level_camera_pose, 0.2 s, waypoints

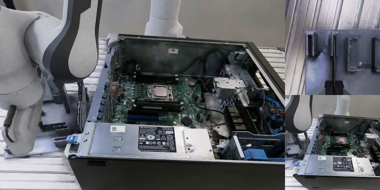R -241 411 290, 0 100 0, -21 0 98, 3. Camera 458, 4 70 72, 100 -6 0
R440603323500600500479500598003

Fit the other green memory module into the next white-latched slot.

R439597323500600501478499598000
